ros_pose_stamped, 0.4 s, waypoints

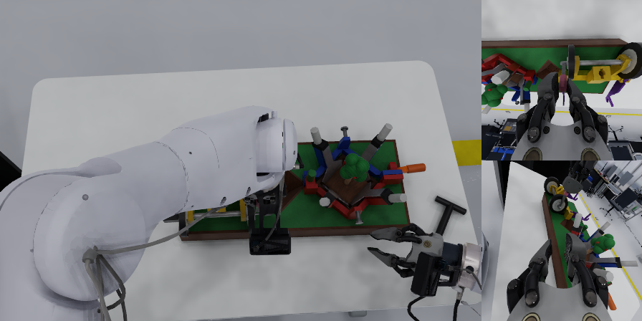R 331 -184 158, 37 91 -18, 85 -26 45, 22. L 418 19 171, -3 -4 -100, 5 100 -5, 13. Camera 139 72 1019, 39 -2 -92, -6 -100 0
right_pose: {position: {x: 0.3311, y: -0.1844, z: 0.1575}, orientation: {x: -0.519, y: -0.567, z: -0.600, w: 0.220}}
right_gripper: {position: 0.0218}
left_pose: {position: {x: 0.4180, y: 0.0190, z: 0.1707}, orientation: {x: -0.026, y: -0.999, z: 0.022, w: 0.012}}
left_gripper: {position: 0.0133}

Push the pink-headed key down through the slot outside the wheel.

right_pose: {position: {x: 0.3313, y: -0.1844, z: 0.1575}, orientation: {x: -0.519, y: -0.568, z: -0.601, w: 0.219}}
right_gripper: {position: 0.0225}
left_pose: {position: {x: 0.4180, y: 0.0194, z: 0.1592}, orientation: {x: -0.026, y: -0.999, z: 0.023, w: 0.010}}
left_gripper: {position: 0.0000}
